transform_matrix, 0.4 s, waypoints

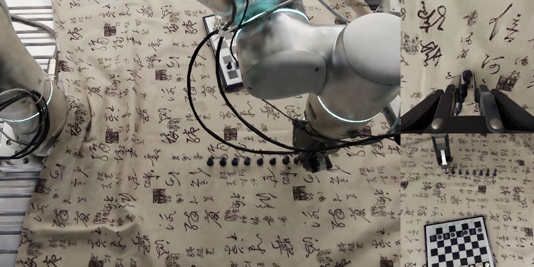R 571 -98 34, 0 0 -100, 25 -97 0, 17. Camera 357 -353 836, -1 37 -93, 100 -1 -1
matrix: 0.969 0.246 0.003 0.571 0.246 -0.969 0.003 -0.098 0.003 -0.002 -1.000 0.034; gripper: 0.017

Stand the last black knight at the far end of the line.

matrix: 0.969 0.246 0.002 0.574 0.246 -0.969 0.003 -0.100 0.003 -0.003 -1.000 0.052
